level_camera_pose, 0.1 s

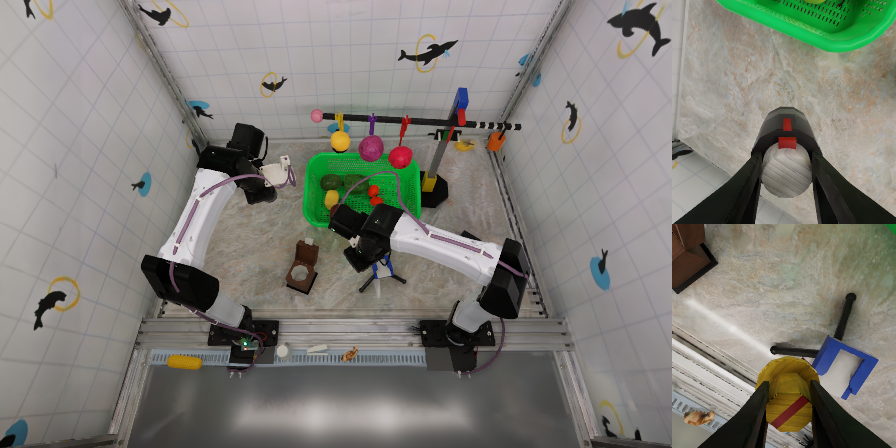R 41 782 336, -10 99 13, 81 0 58, 24. L -218 692 512, 7 91 40, 31 36 -88, 29. Camera 945, -3 87 50, 100 4 0
R510696334490599513581500558024 L446673378507591540531536412029

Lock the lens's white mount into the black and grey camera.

R500695333492598516581497559012 L447674381510591541529537411018
